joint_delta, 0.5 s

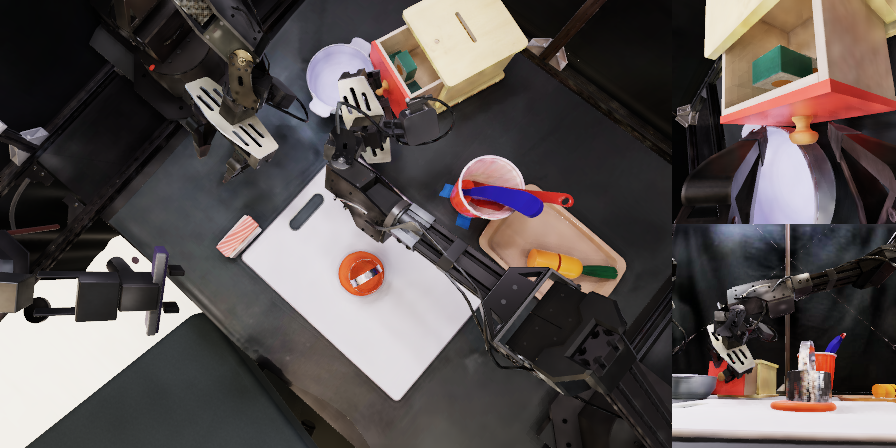R joints 0 56 -40 -63 66 154, 168 169 66, 81 29 -50, -23 -64 -73, 47. L joints 4 -17 56 -37 63 -63, -108 278 87, -56 4 -83, 5 100 2, 48. Camera -106 10 705, 8 10 -99, 66 -75 -2

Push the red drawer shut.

R444458584475439524500 L500500500500500500501
